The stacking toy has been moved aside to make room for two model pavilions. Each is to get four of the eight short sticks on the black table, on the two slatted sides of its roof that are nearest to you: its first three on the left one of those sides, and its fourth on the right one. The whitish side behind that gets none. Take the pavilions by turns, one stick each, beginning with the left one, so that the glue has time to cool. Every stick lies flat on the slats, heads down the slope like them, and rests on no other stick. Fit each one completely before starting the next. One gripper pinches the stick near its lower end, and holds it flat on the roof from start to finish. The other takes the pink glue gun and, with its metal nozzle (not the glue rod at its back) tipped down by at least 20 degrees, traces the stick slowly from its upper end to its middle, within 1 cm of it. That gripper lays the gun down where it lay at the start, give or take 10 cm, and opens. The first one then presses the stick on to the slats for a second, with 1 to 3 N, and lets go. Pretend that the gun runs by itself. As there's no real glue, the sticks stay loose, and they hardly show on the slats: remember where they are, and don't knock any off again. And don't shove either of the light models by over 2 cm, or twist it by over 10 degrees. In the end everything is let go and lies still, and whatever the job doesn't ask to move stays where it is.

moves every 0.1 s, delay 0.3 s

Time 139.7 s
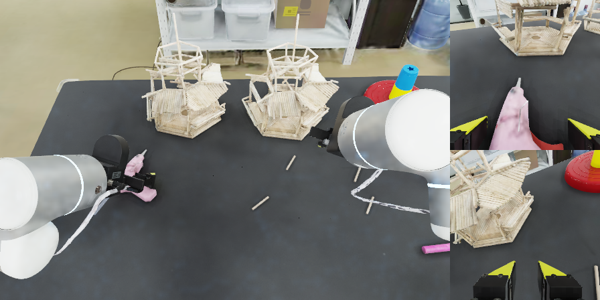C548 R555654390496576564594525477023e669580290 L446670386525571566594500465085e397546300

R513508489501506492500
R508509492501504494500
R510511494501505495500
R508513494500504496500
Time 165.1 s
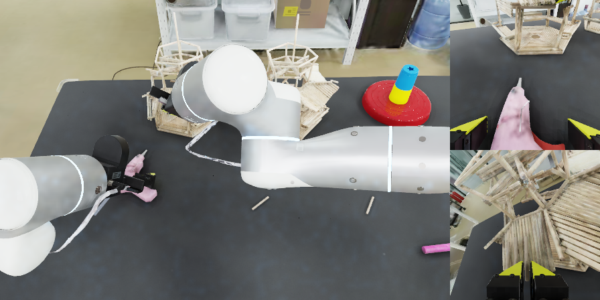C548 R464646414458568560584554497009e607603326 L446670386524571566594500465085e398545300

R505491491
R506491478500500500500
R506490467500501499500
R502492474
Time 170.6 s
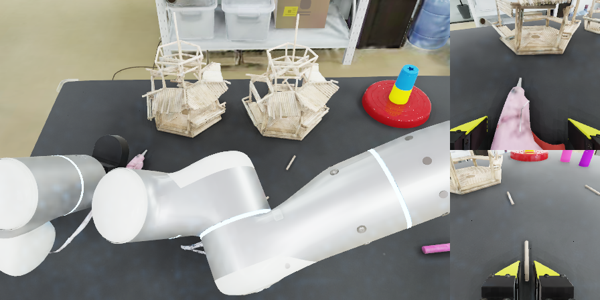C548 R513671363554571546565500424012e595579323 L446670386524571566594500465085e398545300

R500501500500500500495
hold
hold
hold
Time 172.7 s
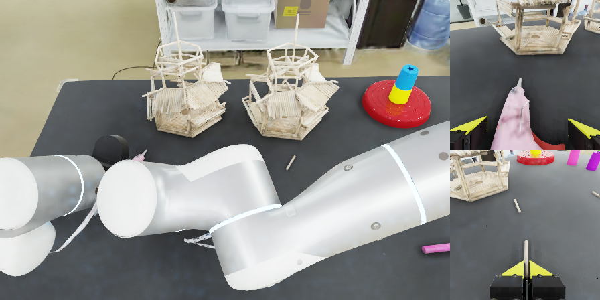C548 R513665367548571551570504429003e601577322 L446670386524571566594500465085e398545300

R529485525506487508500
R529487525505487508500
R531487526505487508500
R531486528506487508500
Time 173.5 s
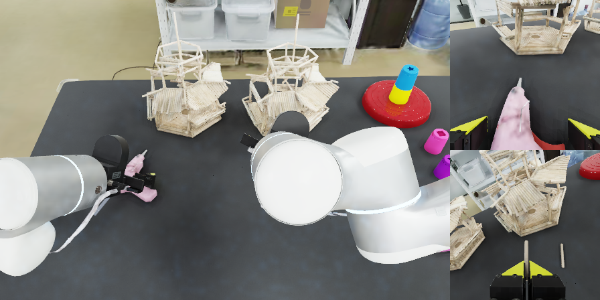C548 R522648385498566575589535472003e646578309 L446670386524571566594500465085e398545300

R529490535506491507500
R523495527503496504500
R515499524502498503500
R505499519503496503500
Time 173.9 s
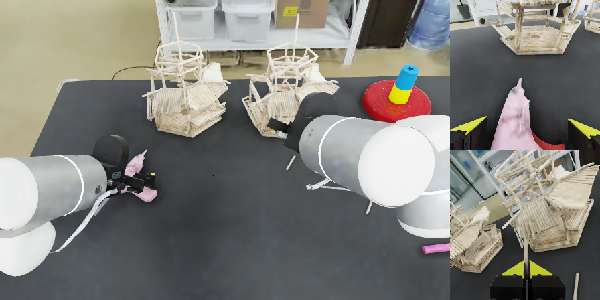C548 R528643394473558577588548495003e661584300 L446670386524571566594500465085e398545300

R505501519502497503500
R506502518501498502500
R504499514502498501500
R502499510
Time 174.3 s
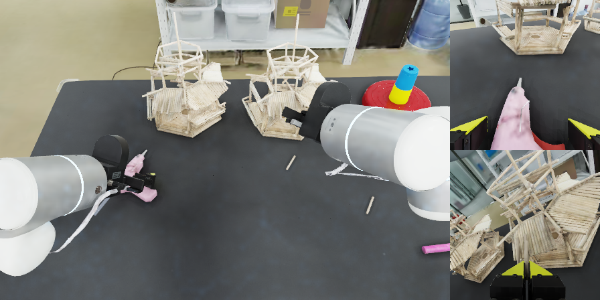C548 R533643402466554576585552502003e664589298 L446670386524571566594500465085e398545300

R501500508501499501500
R499500507
R501500508
R500500508501499501500e500512502
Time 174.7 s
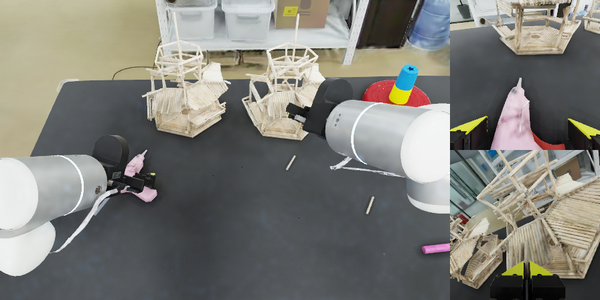C548 R534644407463553576585553504003e664593299 L446670386524571566594500465085e398545300

R500499506e500513501
R500500504
R499497502
R499496501
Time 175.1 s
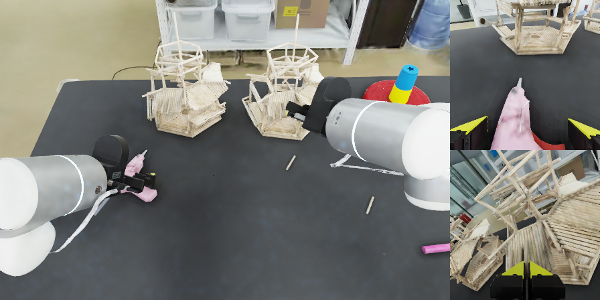C548 R534645409461552576584554506003e663596300 L446670386524571566594500465085e398545300

R500496501
R500496501
R500497501
hold
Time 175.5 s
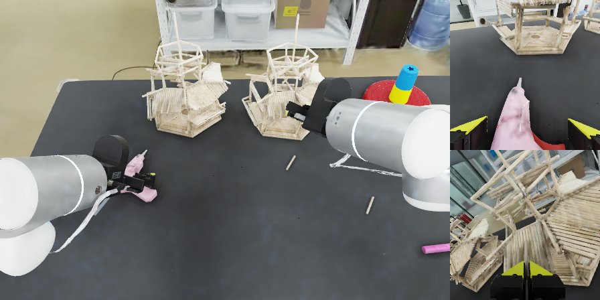C548 R534645409461552576584554506003e663598300 L446670386524571566594500465085e398545300

hold
hold
R501502501 L500500500500500500460
R501504502 L500500500500500500460
R500505502 L500500500500500500460
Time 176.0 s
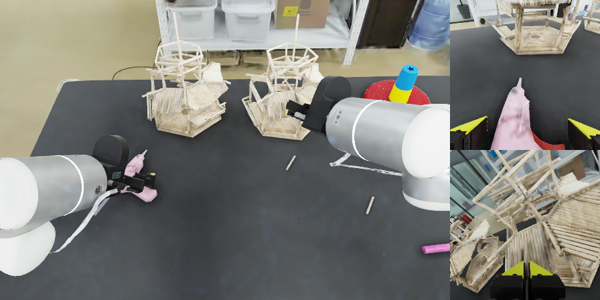C548 R534644410461552576584554506003e663598300 L446670386524571566594500465085e398545300

R499505500 L500500500500500500460
R499504500 L500500500500500500460
R500504500 L500500500500500500460
R500504499e501508499 L503494500500502501490
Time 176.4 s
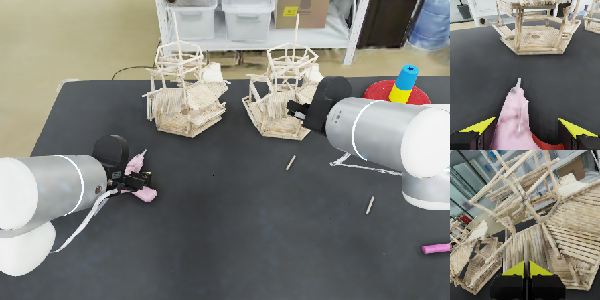C548 R534645410461551576584554506003e663598300 L446670386524571566594500465065e398545300

R500503499e502509499 L507487500499504502490
R499502499 L514475502499508504490
R499502498 L521464505499511505490
R499502498 L518466507501507502490
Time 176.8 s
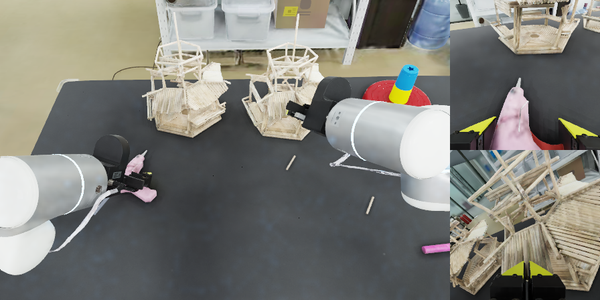C548 R534646411461551577584554506003e663600300 L446670386524572565593502463065e397544299

R499502499 L521466509501507501490
L525474505498511505490
L527470507500510503490
L531471510500510502490
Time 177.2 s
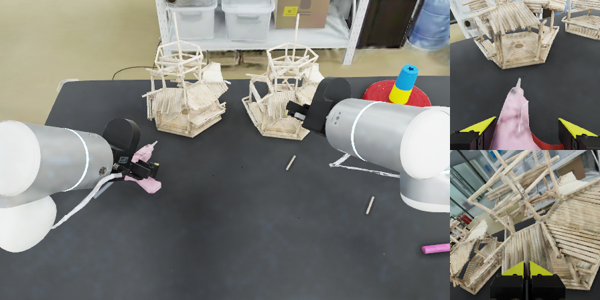C548 R534646411461551576584554506003e664601300 L452661387526576560587507452065e389540291

Re502507499 L532477510499511505490
Re502508499 L531477511500509504490
L532477512500510504490
L534480512499512505490
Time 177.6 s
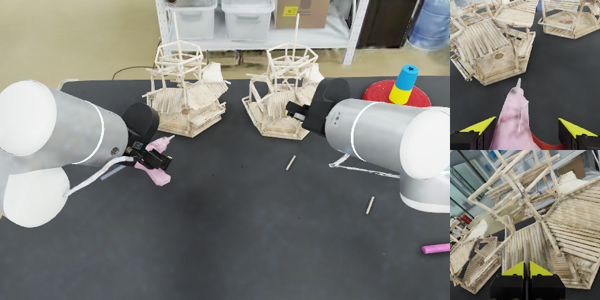C548 R534646411461551576584554507003e664601300 L462654388528580552578512439065e385539288

L532481512499510504490
L534479512499510504490
L535480512499512506490
L533480512500510505490
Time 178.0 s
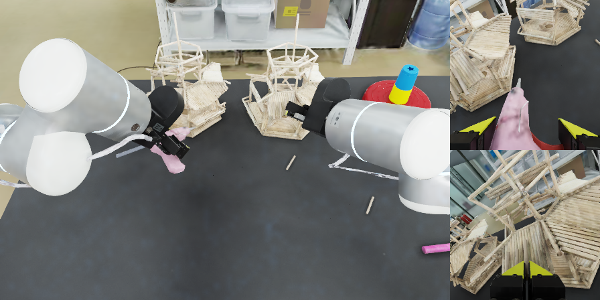C548 R534646411461551576584554506003e664603300 L472648392529584546567516427065e387539289

L534480512500510504490
L535481512499512506490
L532482512499510505490
Re501507499 L535479513499510504490
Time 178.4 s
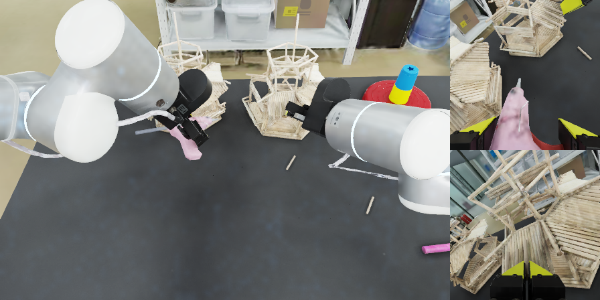C548 R534646411461551576584554506003e664603300 L484643395528588539554519418065e393539292

Re502507499 L535480513499511506490
L532481513500510505490
L534481515500510504490
L532485516499510505490
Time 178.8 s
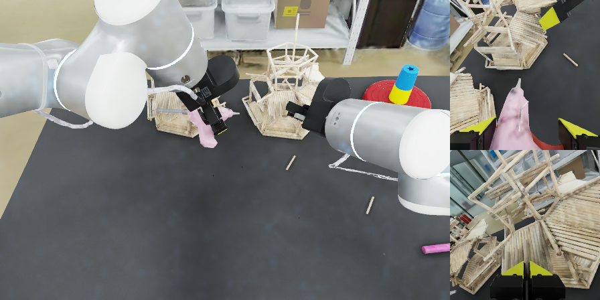C548 R534646411461552576584554506003e664604300 L495638398526592531539520410065e400540296

L528487516499508504490
L524490517500507503490
L518494518500506502490
L514497517500504502490
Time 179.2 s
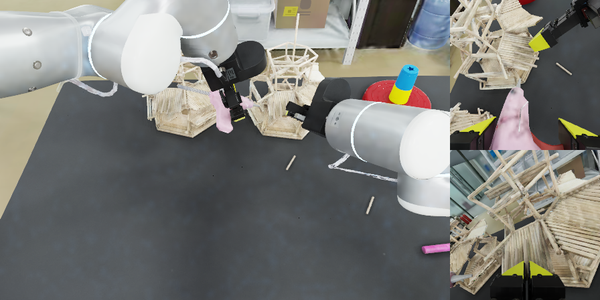C548 R534646411461552576584554506003e664605300 L505633403522594525523520405065e409541300

L512497514500503501490
L510497510500503501490
Re501506499 L507497507
Re501507499 L506498506
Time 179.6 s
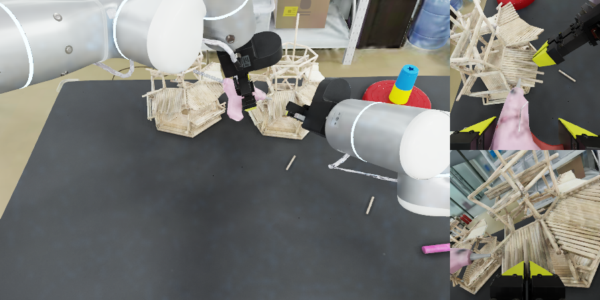C548 R534646411461552576584554506003e664605300 L511632409520595522515520403065e417545304

L505498506500501500490
L504499505
L504499506500501500490
L504499505
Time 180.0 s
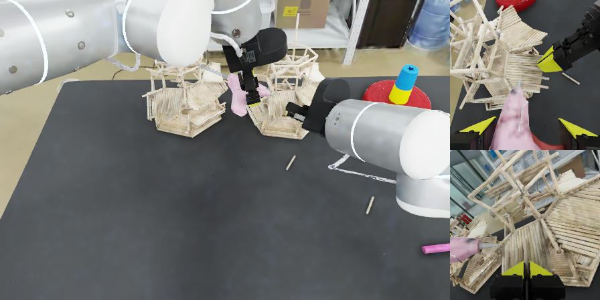C548 R534646411461552576584554506003e664606299 L513632411520596522513519403065e420547306

L504499506500501501490
L503499504
L502498502
hold
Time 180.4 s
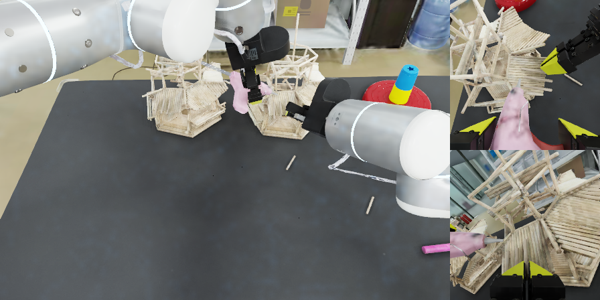C548 R534646411461552576584554506003e664606299 L514632413519596521511519402065e421548307

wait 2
L502501500
L504504501
L506506501
L506508501
L505507501
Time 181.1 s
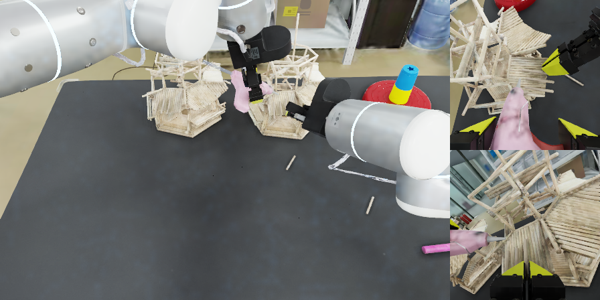C548 R534646411461552576584554506003e664607299 L515632414519596521511519402065e423549308

L504506502
L501504502
L500502502
L498502500
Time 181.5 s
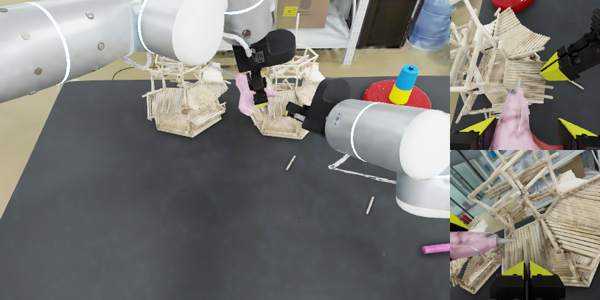C548 R534646411461552576584554506003e664607299 L518634414519596521510519402065e424550308

L498502499
L499502497
L498501497
L498501498
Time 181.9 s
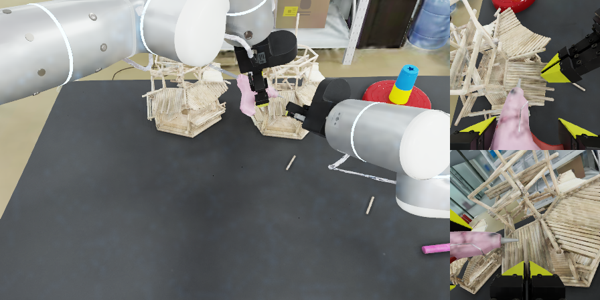C548 R534646411461552576584554506003e664607299 L518635414519596521510519402065e425550309

L498500498
L498500497
L499500497
L499500497
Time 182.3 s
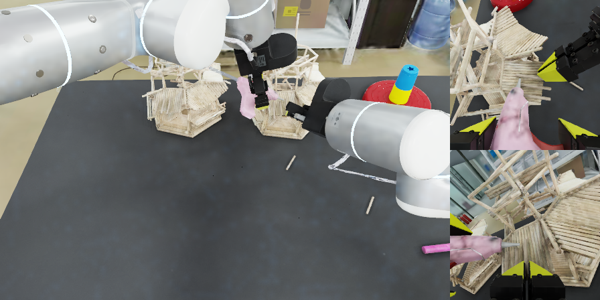C548 R534646411461552576584554506003e664607299 L518635413519596521510519402065e424550308

L499500497
L499500497
L499500497
L499500497
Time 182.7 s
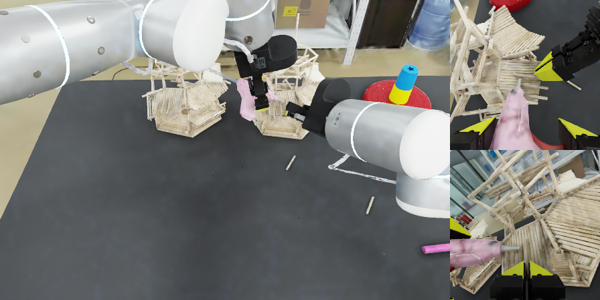C548 R534646411461552576584554506003e664607299 L518636411519596521510519402065e424549308

L499500497
L499500497
L499500497
L499500496
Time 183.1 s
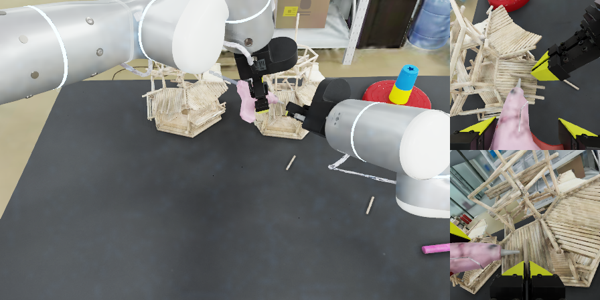C548 R534646411461552576584554506003e664607299 L518636410519596521510519402065e423549308

L499500497
L499500497
L499500497
L499499497
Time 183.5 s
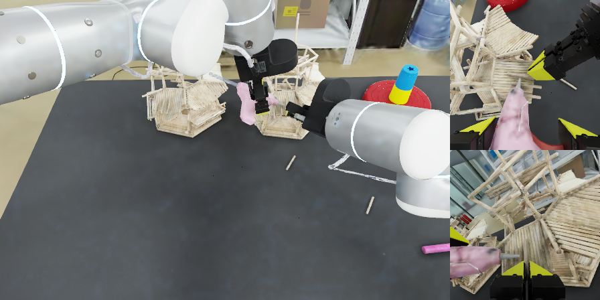C548 R534646411461552576584554506003e664607299 L518636409519596521510519402065e423548307

L499499497
L499499498
hold
L495494504
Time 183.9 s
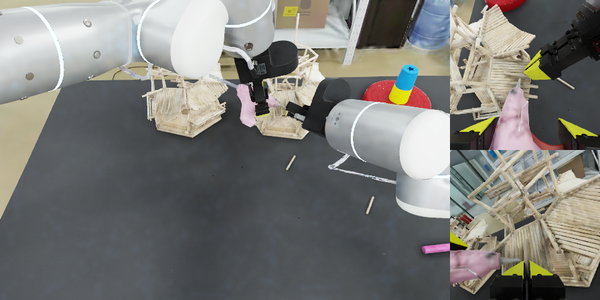C548 R534646411461552576584554506003e664607299 L518636408519596521510519402065e422547307

L491488508
L481484499501495497490
L474484488503490494490
L477491485501493496490
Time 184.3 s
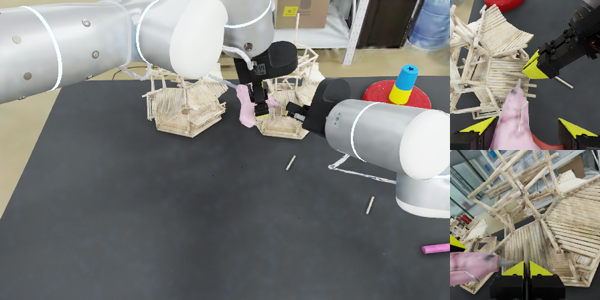C548 R534646411461552576584554506003e664607299 L517636407519596520510519402065e421546306

L472506484500493496490
L469512486502489494490
L465517484501489495490
L463519485500489495490
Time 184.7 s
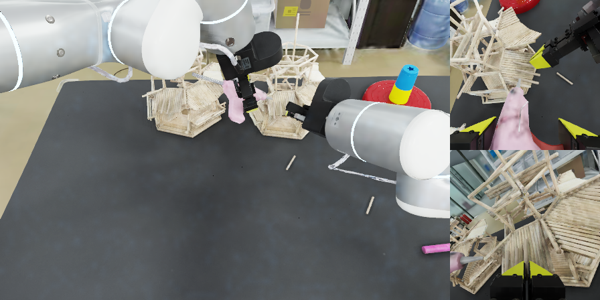C548 R534646411461552576584554506003e664607299 L511630405523594526521521405065e413542301

L464518487501489494490
L465518487501490494490
L463519487501489494490
L463519486501488494490
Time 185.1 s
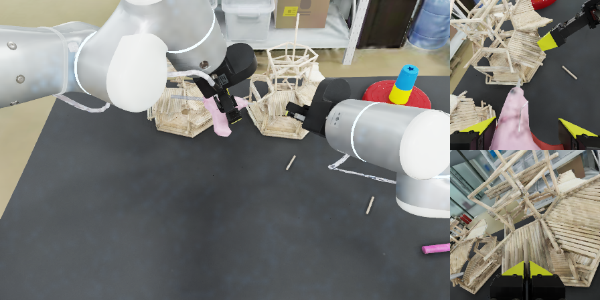C548 R534646411461552576584554506003e664607299 L500635401527591533538521410065e403539297

L465518486501489495490
L465519487501489495490
L464518487501489494490
L465519487501490494490
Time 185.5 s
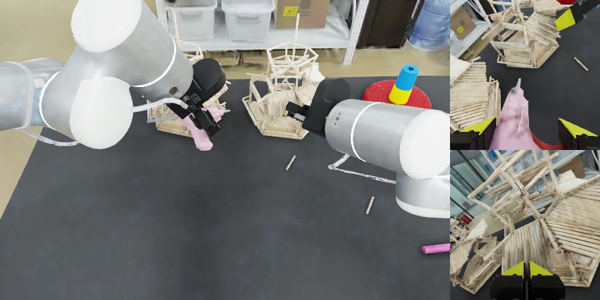C548 R534646411461552576584554506003e664607299 L487640397529587540554520418065e395539293

L464519487501489494490
L463520487501488494490
L465519487501489495490
L464520488501489495490
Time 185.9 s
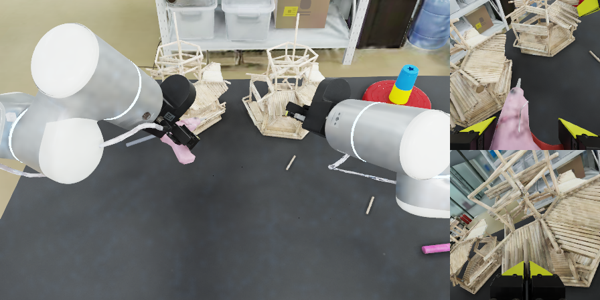C548 R534646411461552576584554506003e664607299 L475645394531582548567516428065e389538289

L464521488501488494490
L466521488501489494490
L468526489501489495490
L472529491500489495490
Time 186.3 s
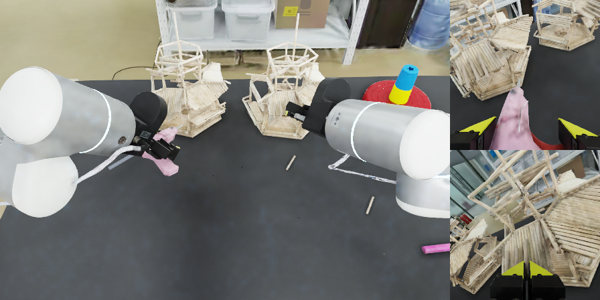C548 R534646411461552576584554506003e664607299 L464650390530577555579512440065e386539288

L476530491500491497490
L485521493500494498490
L489519495499496499490
L492515498500496498490e511506511
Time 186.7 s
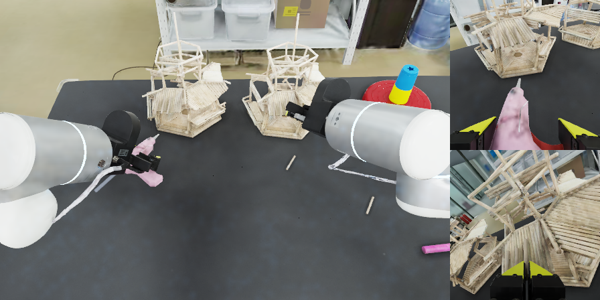C548 R534646411461552576584554506003e664607299 L452657388528573562589505455065e388540290

L492515499500496498490
L492515499500497499490
L494512500500497499490
L495511499
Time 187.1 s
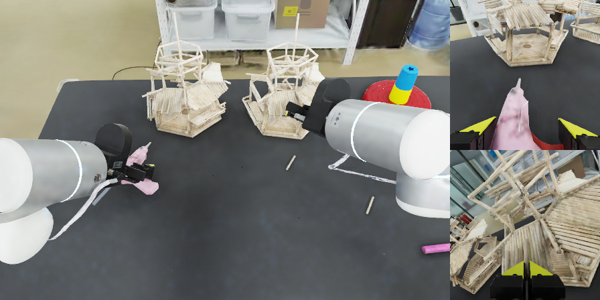C548 R534646411461552576584554506003e664607299 L449663386526572565592502460065e393542294

L496508499500498500490
L498505500
L499507499
L499506500
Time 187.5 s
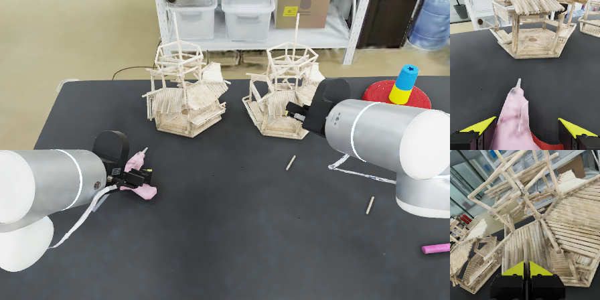C548 R534646411461552576584554506003e664607299 L447667386525571566593500464065e396544298

L498506500
L498504500500499499521
L499502500500499499521
L499501500500499499518
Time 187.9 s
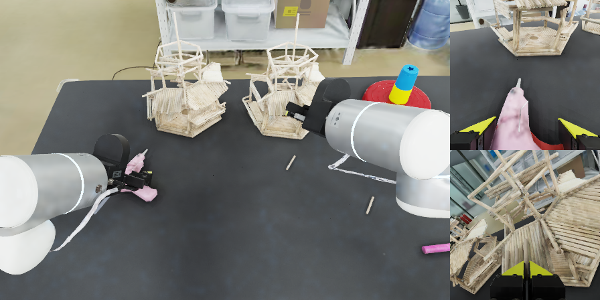C548 R534646411461552576584554506003e664607299 L446669386525571566593501464065e398545299

hold
hold
hold
hold
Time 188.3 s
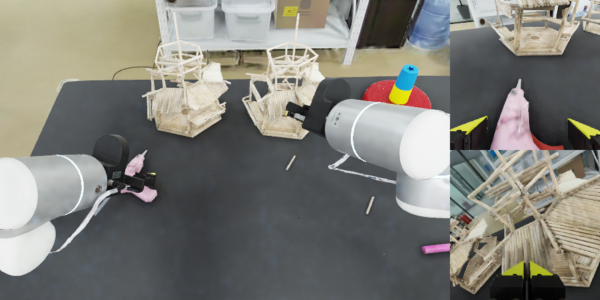C548 R534646411461552576584554506003e664606299 L446669386525571566594500465085e398545300

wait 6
R500500500499499500500
R500500499
R501500500498498499500
R501500499496497499500
R501499500496498500500
R500500499497498499500
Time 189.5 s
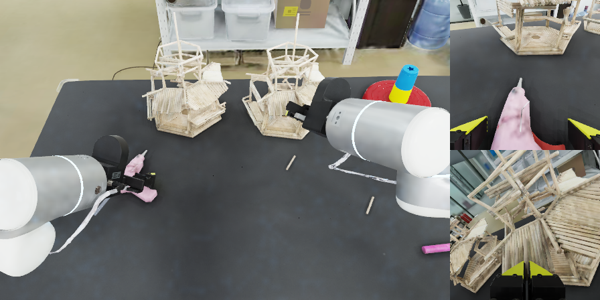C548 R534646410460553575584554506003e664606299 L446670386525571566594500465085e398545300

R499501499496497499500
R499500498496497500500
R500499499497497500500
R500500499497497499500
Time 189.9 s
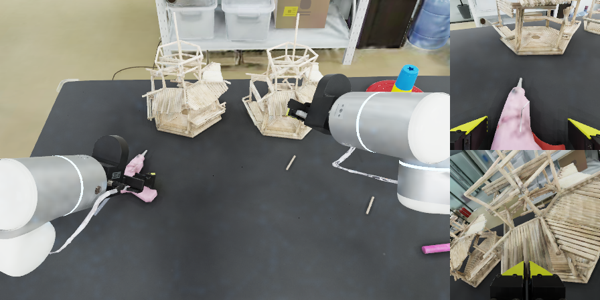C548 R534646410458557571584554506003e664603300 L446670386525571566594500465085e398545300

R501500499496498499500
R500500499496498499500
R500500499497497499500
R500500499497497500500
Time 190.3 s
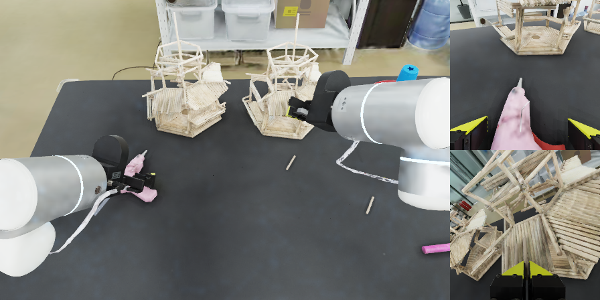C548 R534646410456560566584554506003e663599300 L446670386525571566594500465085e398545300

R500500499496498500500
R500500499496498500500
R499499498497497499500
R500500498497497499500
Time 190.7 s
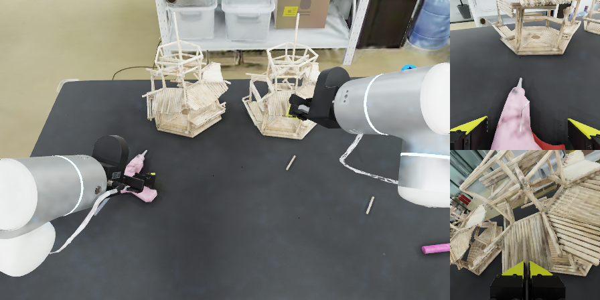C548 R534646410454564562584554506003e663596301 L446670386525571566594500465085e398545300

R500499498496497500500
R500499499496497500500
hold
hold
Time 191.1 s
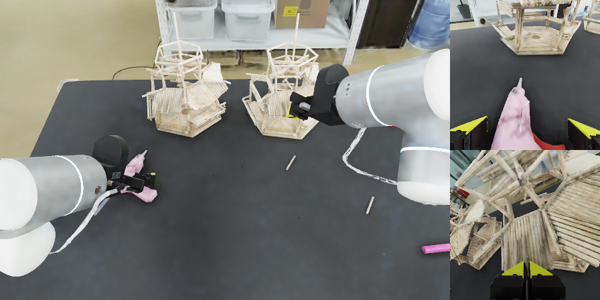C548 R534647409452567557584554506003e662593301 L446670386525571566594500465085e398545300

hold
hold
hold
hold
